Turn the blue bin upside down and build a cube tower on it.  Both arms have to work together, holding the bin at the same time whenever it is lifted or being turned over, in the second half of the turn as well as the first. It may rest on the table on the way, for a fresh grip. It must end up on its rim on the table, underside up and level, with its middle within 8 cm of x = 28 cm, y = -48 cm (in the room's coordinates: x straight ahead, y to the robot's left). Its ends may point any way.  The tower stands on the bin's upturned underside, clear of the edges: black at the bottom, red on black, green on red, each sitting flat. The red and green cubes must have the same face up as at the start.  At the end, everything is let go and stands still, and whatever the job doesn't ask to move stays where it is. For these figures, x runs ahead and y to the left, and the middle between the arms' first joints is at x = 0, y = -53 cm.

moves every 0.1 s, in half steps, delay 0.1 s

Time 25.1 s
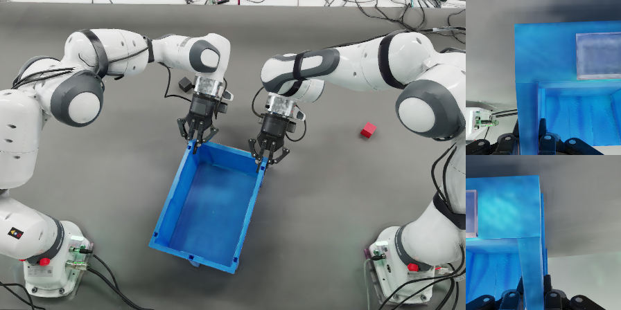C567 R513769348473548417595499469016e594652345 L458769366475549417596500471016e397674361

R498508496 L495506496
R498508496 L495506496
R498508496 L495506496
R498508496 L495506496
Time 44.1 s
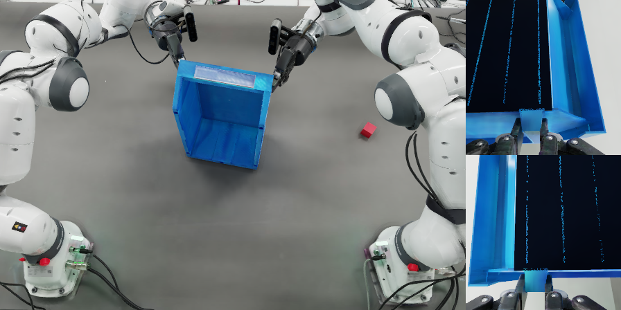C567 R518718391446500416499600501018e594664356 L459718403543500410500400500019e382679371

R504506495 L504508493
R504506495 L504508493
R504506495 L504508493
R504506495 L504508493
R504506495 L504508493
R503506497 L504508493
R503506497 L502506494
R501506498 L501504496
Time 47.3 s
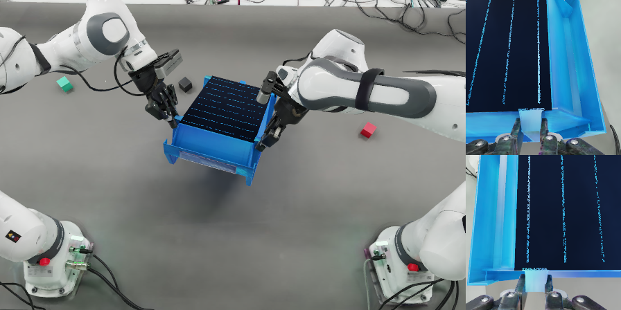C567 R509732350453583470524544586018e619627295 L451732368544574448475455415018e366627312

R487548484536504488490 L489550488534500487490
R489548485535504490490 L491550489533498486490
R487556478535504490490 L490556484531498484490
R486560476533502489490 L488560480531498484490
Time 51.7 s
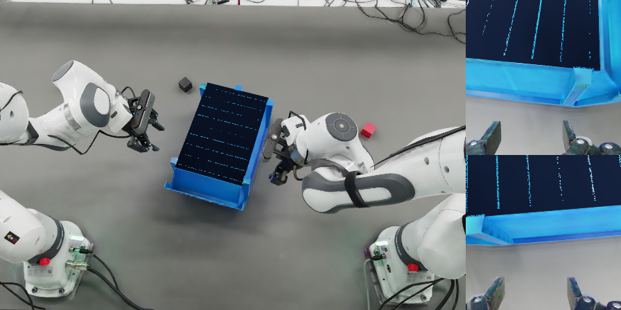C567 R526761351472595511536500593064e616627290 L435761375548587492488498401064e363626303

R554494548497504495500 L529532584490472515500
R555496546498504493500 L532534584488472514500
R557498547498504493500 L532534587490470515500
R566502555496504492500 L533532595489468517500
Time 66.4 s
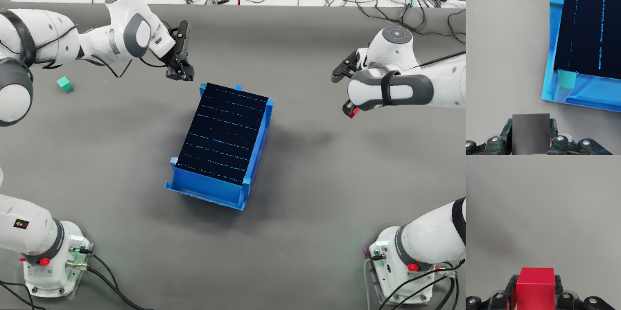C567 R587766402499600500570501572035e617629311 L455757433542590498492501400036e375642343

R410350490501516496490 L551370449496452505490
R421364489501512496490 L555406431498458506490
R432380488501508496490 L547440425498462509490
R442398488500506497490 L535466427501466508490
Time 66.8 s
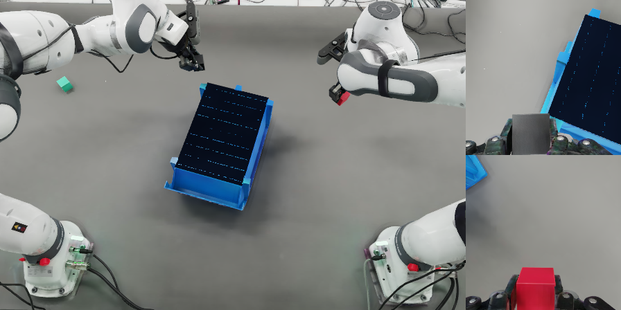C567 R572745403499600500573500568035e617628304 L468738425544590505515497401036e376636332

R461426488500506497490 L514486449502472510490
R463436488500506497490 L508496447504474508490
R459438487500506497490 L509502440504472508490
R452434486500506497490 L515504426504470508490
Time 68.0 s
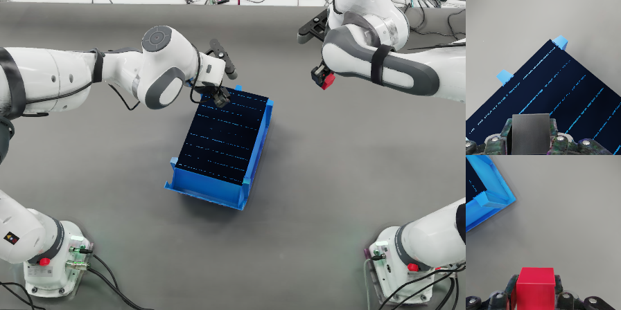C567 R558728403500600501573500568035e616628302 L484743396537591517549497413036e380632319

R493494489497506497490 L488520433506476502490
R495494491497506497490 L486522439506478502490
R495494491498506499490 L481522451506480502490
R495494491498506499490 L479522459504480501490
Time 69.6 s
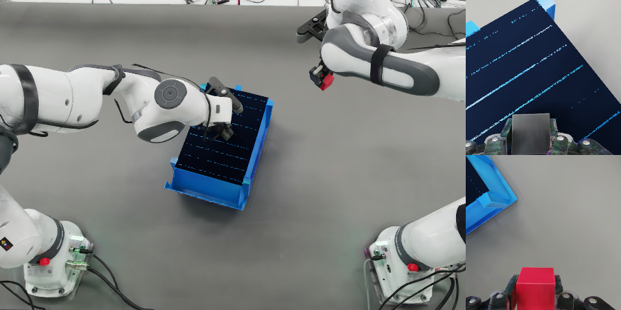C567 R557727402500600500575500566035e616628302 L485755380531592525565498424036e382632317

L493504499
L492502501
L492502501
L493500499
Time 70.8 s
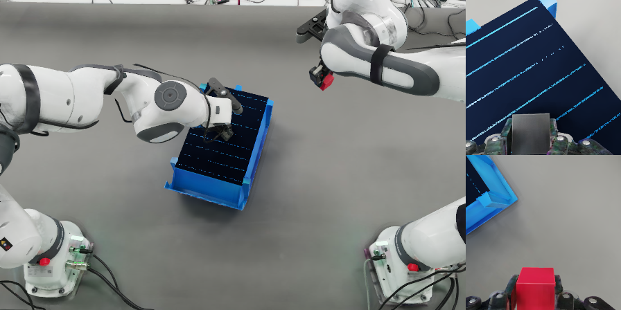C567 R557727402500600500575500566035e616628302 L484756380531592526566499425035e382632317

L496498499
L497498497
L497498497
L497498497
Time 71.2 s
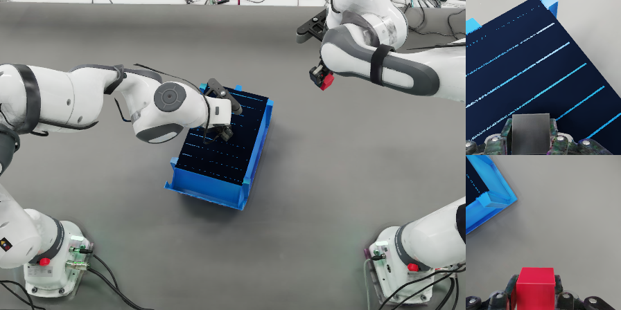C567 R557727402500600500575500566035e616628301 L484756380531592526566499425035e382632317

L497498497
L497498497
L497498497
L497498497
L497498497
L497498497
L497498497
L497498497
L496498499
L497498500
hold
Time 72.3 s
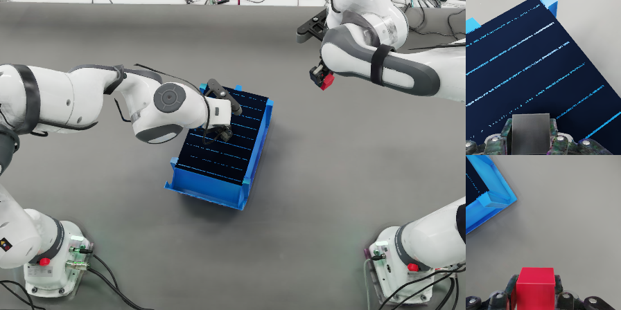C567 R557726402500600500575500566035e616628301 L484756380531591526566499425035e382632317

hold
hold
L499498502500500500540
L499498502500500500540
L499498502500500500540
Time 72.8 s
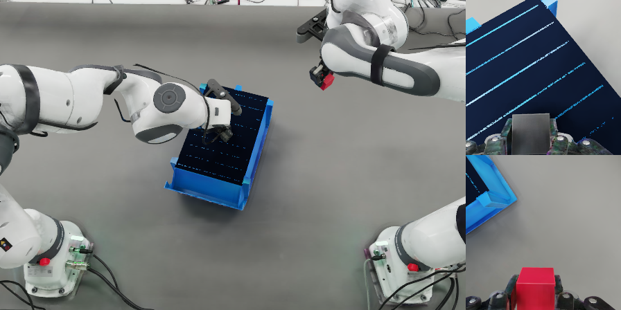C567 R557726402500600500575500566035e616628301 L484756380531591526566499425040e382632317

L499496502500500500532
L500496503501500498520
L500496503501500498508
L500496503
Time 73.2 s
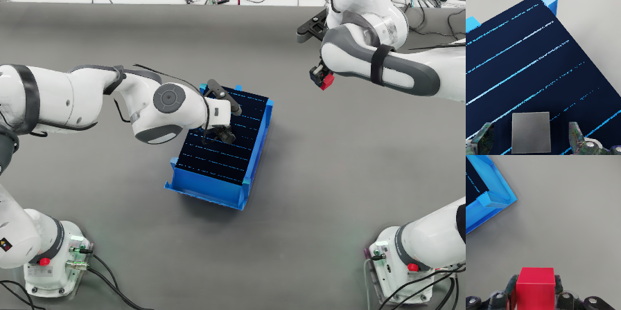C567 R557726402500600500575500566035e616628301 L484756380531591526566499425076e382632317

L500496503
L502496504
L502496504
L502498504
L502498504
L502498504
L497488500
L494478498
L486452488
L477430481
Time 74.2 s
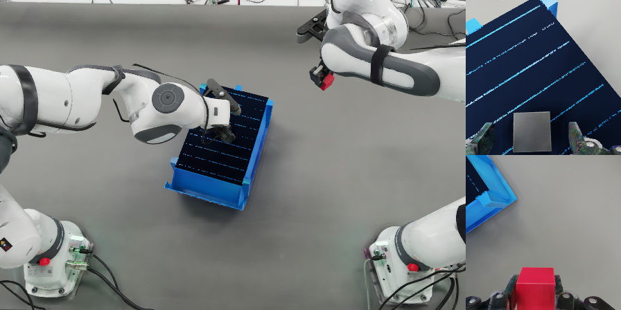C567 R557727402500600500575500566035e616628301 L483754380532591527566500425076e380631315

L460416477499500502488
L445408475497502503488
L451432480497504503488
L434458494
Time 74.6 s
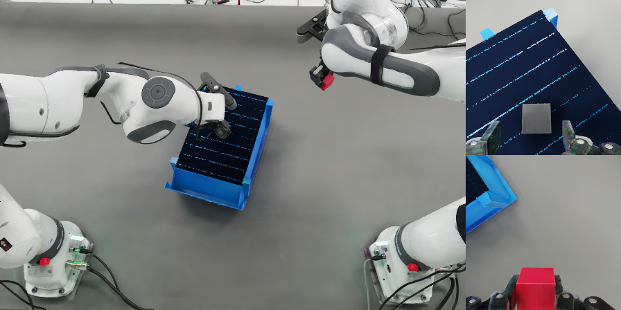C567 R557727402500600500575500566035e616628301 L479742378532591528567499426064e373628308

L422484505496504505500
L427500512496504505500
L423512524495502506500
L422518528493502505500
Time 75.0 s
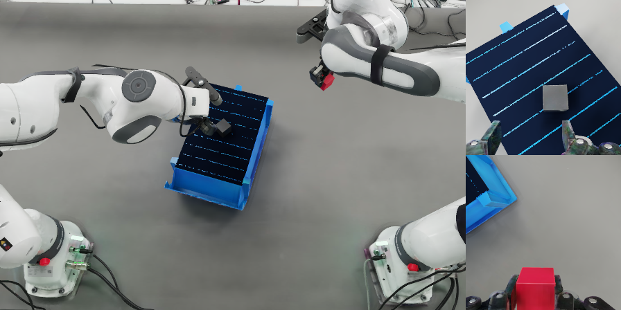C567 R557727402500600500575500566035e616628301 L470740379531591528567500426064e367626302

L418524533493504505500
L431520526493504505500
L432520529493504505500
L432520529493504505500
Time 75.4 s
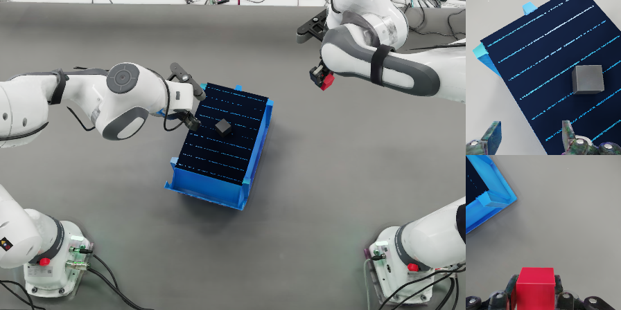C567 R557727402500600500575500566035e616628301 L457744384528593526567501426064e364626302

L423524532492504506500
L436518527492504504500
L433518527492504504500
L432518529492504504500
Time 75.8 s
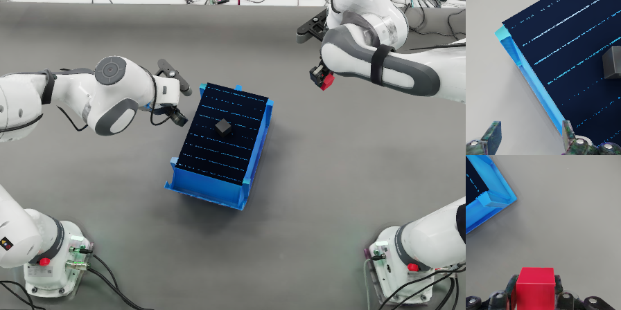C567 R557727402500600500575500566035e616628301 L448748389525594524567501426064e363626303

L423522532491504505500
L437516525493504505500
R498502499 L434518529491504505500
L433520530491504505500
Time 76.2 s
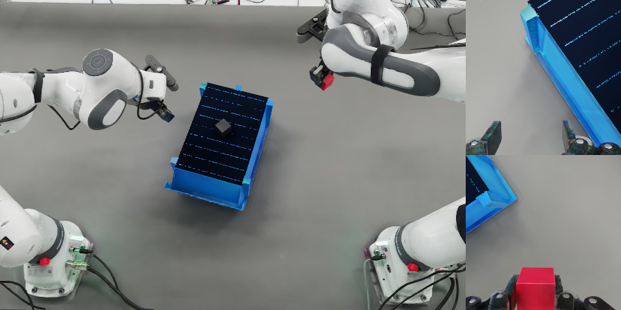C567 R557727402500600500575500566035e616628301 L436751394522595521567501426064e362626304

R497502497 L425522536491504505500
L440520531492504504500
R485502496 L438522534492504504500
R474504491 L439526535491504505500
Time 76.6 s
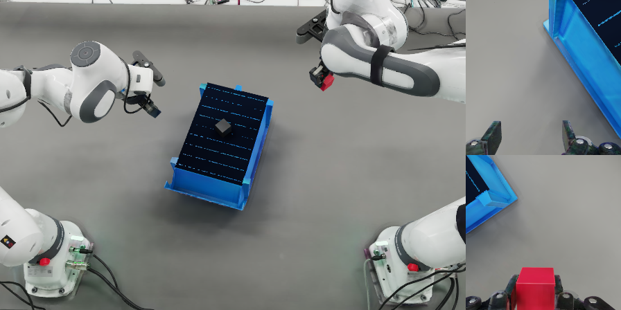C567 R557727402500600500575500566035e616628301 L426753398519596519568501426064e361626305

R463506488 L431530542491504505500
R465506489 L444528539492504504500
R450512485 L441530542491504505500
R434516482 L440530546489506504500
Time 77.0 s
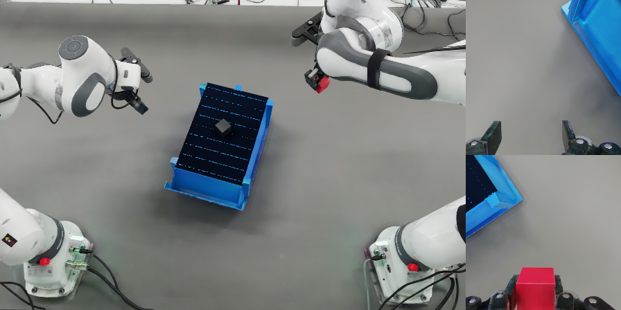C567 R553727400500600500575499566035e615628301 L416756402517597517568502426064e360626306

R420520477 L432530553488506505500
R430520483 L446526549490504502500
R422526484 L445526553492504504500
R417530488 L442528553491504505500
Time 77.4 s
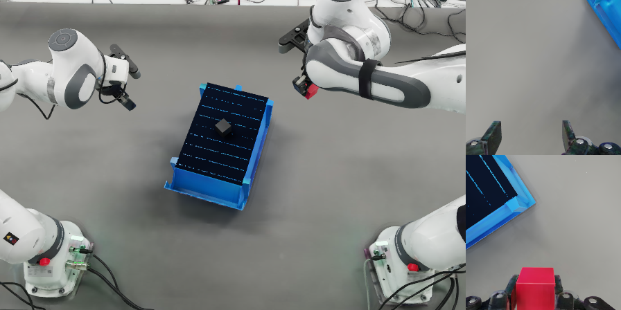C567 R544727394500600501575499566035e614628301 L404759407513598514568501426064e360627310

R405532486 L434530557491504505500
R416530492 L445526550491504505500
R410526492 L441526552491506505500
R406524494 L437528554491506505500
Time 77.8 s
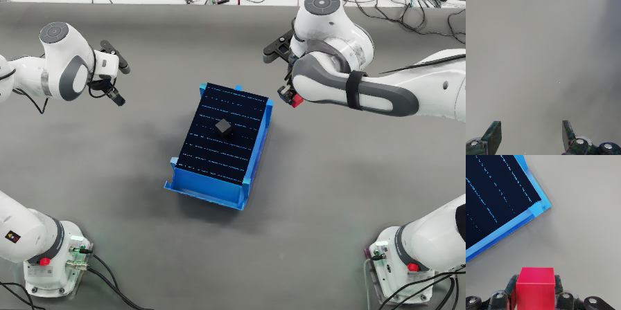C567 R534730389500600502575499566035e611628302 L394762412510599511568501427064e361627314

R397524492 L430528559491506505500
R410522495 L441526552492506504500
R406524494 L438526555491506505500
R404524493 L435528555489506504500
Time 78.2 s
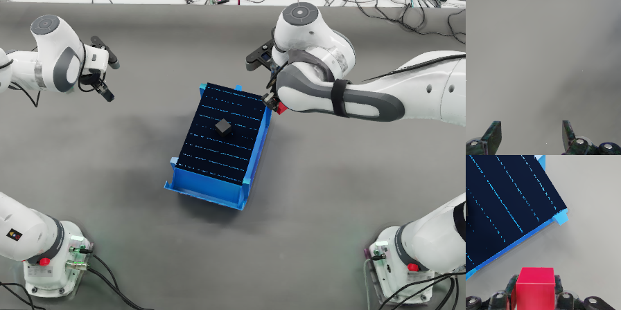C567 R523732384500600502575499566035e608629305 L383764418507599509568502426064e362629319

R394524490 L427530559489506504500
R409524494 L439526554492504504500
R404526493 L438528555492504504500
R403528492 L435530555489506504500
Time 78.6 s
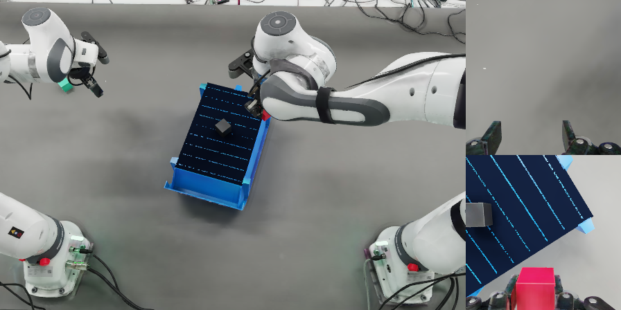C567 R512734380500600502575498566035e603631308 L373766423504600506568502427064e363630325

R392528488496498499490 L427530559489506504500
R406526491 L439528554490506502500
R411526494 L435530555493506502500
R419526494 L435532555493506502500
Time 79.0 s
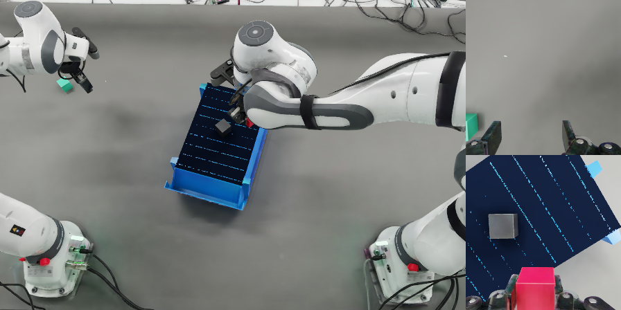C567 R501736376500600502574498567035e598633312 L362768429501600503568502427064e363633331

R421526494 L427534559492506501500
R433524496 L441530552493506499500
R446522499 L437532554494506498500
R458520504 L438536555495506496500
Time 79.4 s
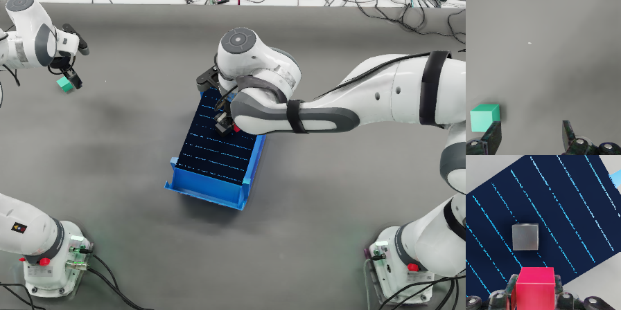C567 R493737374500600502574499567035e594635315 L351771434498600502568503426064e363636337

R466518506 L438538555494504495500
R469516506 L445536550494504495500
R475514505 L455538548495504493500
R476514506 L466538544495506493500
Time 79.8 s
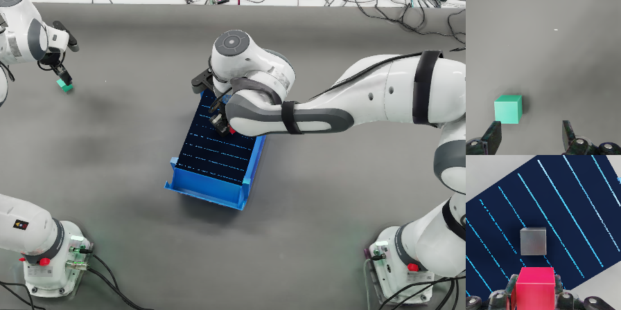C567 R491738373500600502574499567035e593636316 L341773439497600501568503427064e362639343

R481514507 L475536539496506492500
R482514509 L482534534496506492500
R482514509 L487530531498506493500
R482514509 L493528528498506493500
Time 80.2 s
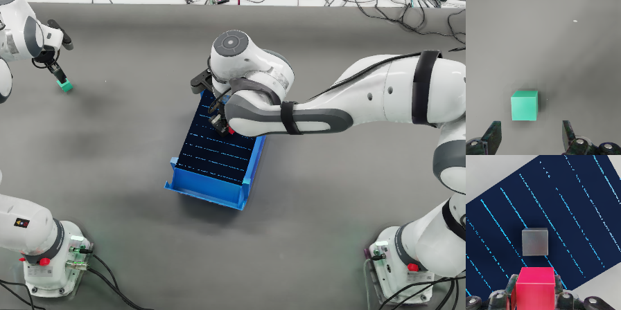C567 R491738373500600502574499567035e592636316 L336776442497600501568503426064e361642347

R482514509 L498526524496504492500
R482512509 L498528524498504490500
R484508507 L498530524498504490500
R489504507 L496530523498506490500
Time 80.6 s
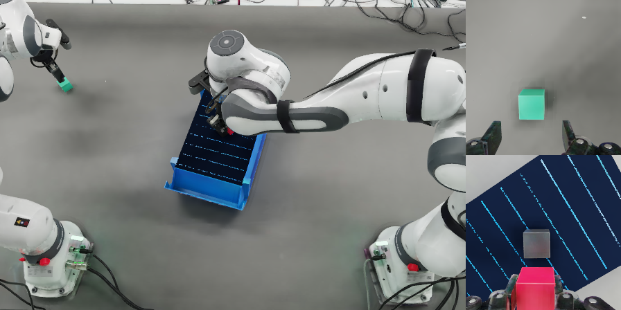C567 R490740374501600501574499567035e591637317 L334776443497600501568503427064e361643348

R496498505 L500528521496506492500
R499496504 L506526521498506490500
R500494503 L511524517498506490500
R502494501 L513522516498506490500
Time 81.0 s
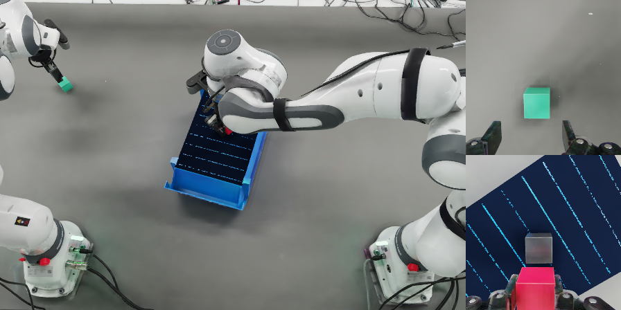C567 R489740374501600500574499567035e589638319 L332777444497600500568503426064e360644349

R502496501 L513520516498506490500
R502496501 L511520515498504490500
R502496501 L511520515498504490500
R502496501 L511520515498504490500
R502496501 L511520515498504490500
R503496503 L513520513498506490500
R503496503 L510520513498506493500
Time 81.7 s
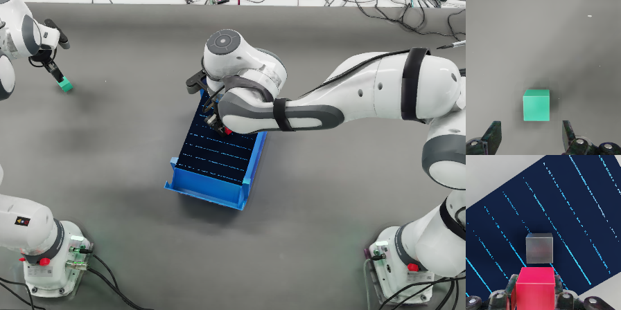C567 R488740374501600500574499567035e589638319 L333778445499600500567501426064e360645350

R503498503 L504516511
L505510507
L506506505
L505504504
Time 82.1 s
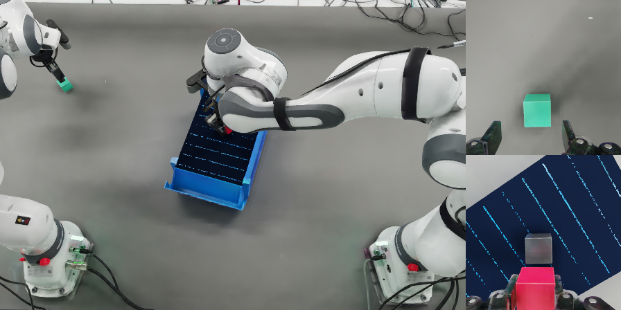C567 R489740374501600500574499567035e590638319 L333780446499600500567500426064e360646352

L505502504
L505504504
L505504504
L506504502
L506504502
L506504502
L504504501
L504504501
L503504503
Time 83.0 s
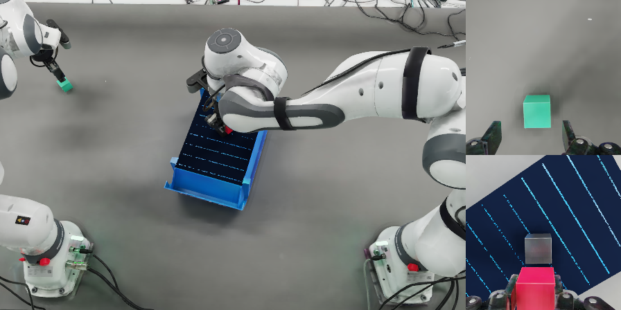C567 R489740374501600500574499567035e590638319 L334780446500600500566500425064e360646352

L503504503
R496500505 L503512503
R491500511 L503520503
R482502521500498500490 L502538504
R472504531500496500490 L500554506
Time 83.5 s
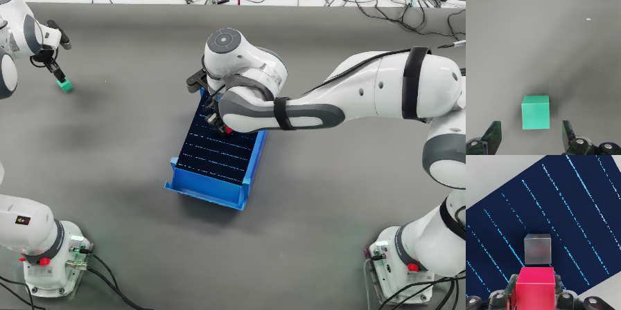C567 R489740375501600500574499567035e589638319 L334781446500600499566499425064e360646352

R470512532 L499566507
R470520530 L498566509
R475522524 L497556510
R482528516 L498544512
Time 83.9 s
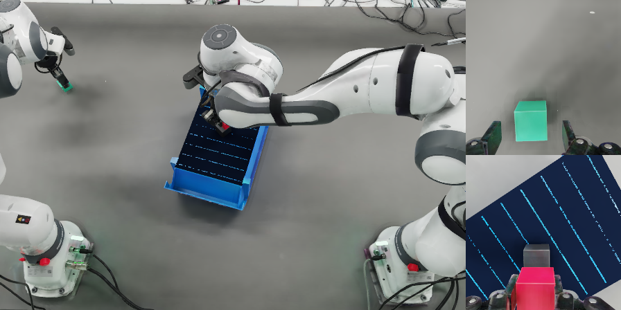C567 R486740378501600501574499567035e588640321 L334789445501600498566498425064e359650356

R485530511 L498530512
R489526509 L500520513
R488524508 L499512510
R488522508 L499506510
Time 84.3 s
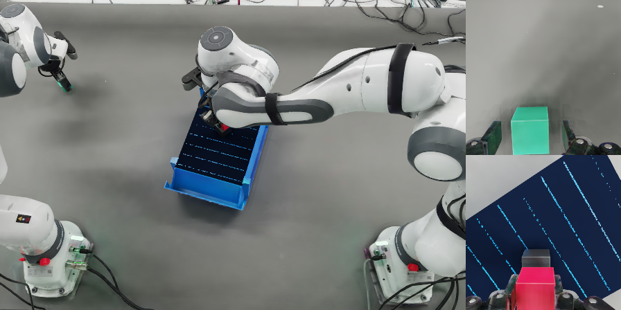C567 R486744379502600500574498567035e586642323 L334793445500600498566498425064e359652358

R487524510 L499504510
R487520510 L498504509
R488522508 L499504507
R488522508 L499506507
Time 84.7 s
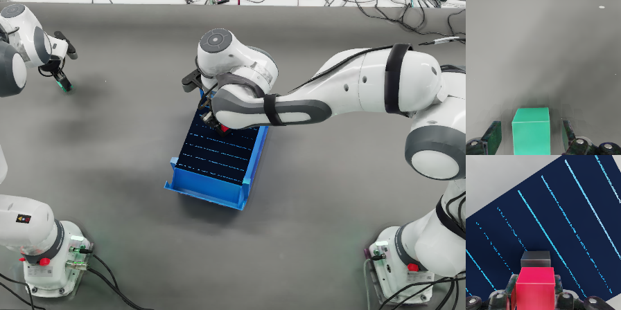C567 R485746379502600500574499568035e585643324 L334793445500600498566498425064e359653358

R489520507 L499506507
R491516508 L499506507
R491514508 L499506507
R492510506 L499506507
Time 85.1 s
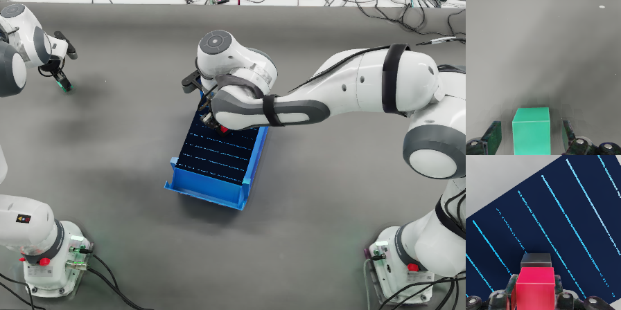C567 R485747379502600499574499568035e585643325 L334793445500600498566498425064e359653359

R492510506 L500504506
R492510506 L500504503
R492510506
R492510506
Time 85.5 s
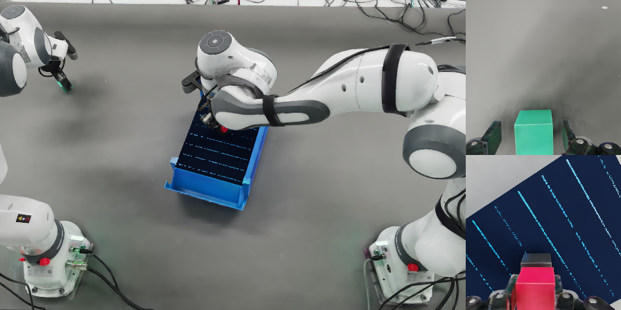C567 R485747379502600500574499568035e585643325 L334794446501600499566499425064e359653359

R493510505
R497508503
R499508502
R500508500
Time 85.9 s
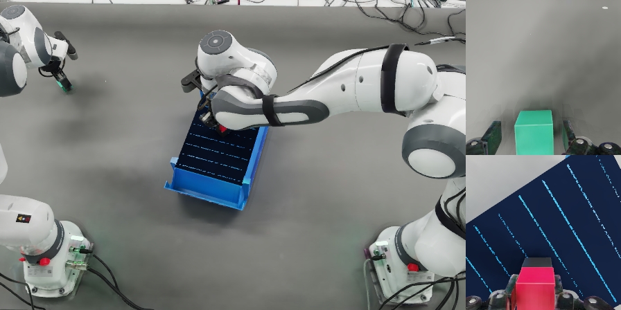C567 R484747380501600500574499567035e585643325 L334794446501600499566499425064e359653359

R500508500
R500508500
R500508500
R501508498
R501508498
R501506498500498500540 L500498500500500500460
R501506498500498500540 L500498500500500500460
R501506498500498500540 L500498500500500500460
